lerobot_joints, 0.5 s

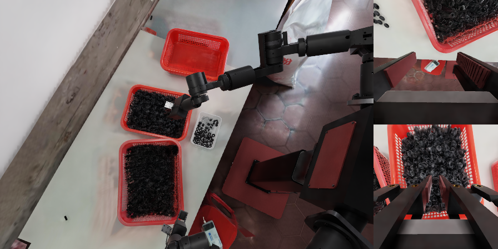R joints -15 94 65 -37 21 77 40, 655 22 125, 43 4 -90, 11 -99 1, 17. L joints 49 71 -96 -112 -47 141 -50, 389 464 184, 4 -1 -100, 4 -100 2, 86. Camera 424 292 1245, 10 -22 -97, -91 -42 0
{"right_j1.pos": -15.2, "right_j2.pos": 93.5, "right_j3.pos": 64.9, "right_j4.pos": -37.0, "right_j5.pos": 20.5, "right_j6.pos": 77.4, "right_j7.pos": 39.6, "right_grip.pos": 20, "left_j1.pos": 49.5, "left_j2.pos": 71.0, "left_j3.pos": -96.1, "left_j4.pos": -112.4, "left_j5.pos": -47.0, "left_j6.pos": 141.2, "left_j7.pos": -50.4, "left_grip.pos": 100}

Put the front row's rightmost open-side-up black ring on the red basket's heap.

{"right_j1.pos": -14.5, "right_j2.pos": 94.1, "right_j3.pos": 65.6, "right_j4.pos": -34.3, "right_j5.pos": 20.1, "right_j6.pos": 75.7, "right_j7.pos": 38.8, "right_grip.pos": 14, "left_j1.pos": 49.9, "left_j2.pos": 71.0, "left_j3.pos": -96.2, "left_j4.pos": -112.7, "left_j5.pos": -47.0, "left_j6.pos": 141.2, "left_j7.pos": -50.3, "left_grip.pos": 100}
